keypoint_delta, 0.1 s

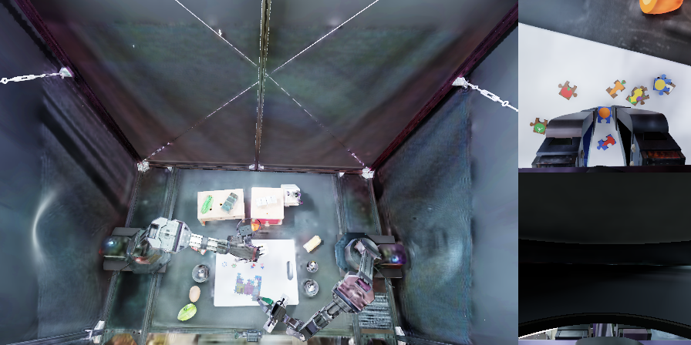R 43 1232 16, -77 34 54, -57 1 -82, 0. L 2 1222 193, -2 99 14, 97 -2 26, 13. Camera 1252, 3 90 44, 100 -4 0

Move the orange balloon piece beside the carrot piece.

R501503501502502499502502500 L495502495496501499504500505
